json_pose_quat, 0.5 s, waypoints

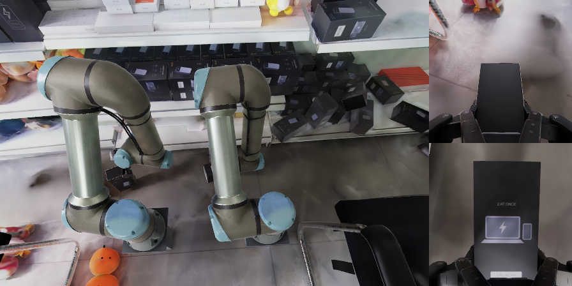R 339 -63 103, 0 0 -100, -97 -26 0, 75. L 313 428 192, -21 55 -81, 93 36 0, 58. Camera -156 -36 1267, 49 -2 -87, -5 -100 -1
{"right": {"position": [0.339, -0.063, 0.103], "rotation": [0.001, -0.794, 0.608, -0.002], "gripper": 0.075}, "left": {"position": [0.313, 0.428, 0.192], "rotation": [0.255, -0.537, -0.784, -0.176], "gripper": 0.058}}

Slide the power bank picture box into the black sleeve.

{"right": {"position": [0.338, -0.057, 0.105], "rotation": [0.001, -0.775, 0.631, -0.002], "gripper": 0.074}, "left": {"position": [0.313, 0.431, 0.195], "rotation": [0.249, -0.540, -0.786, -0.170], "gripper": 0.045}}
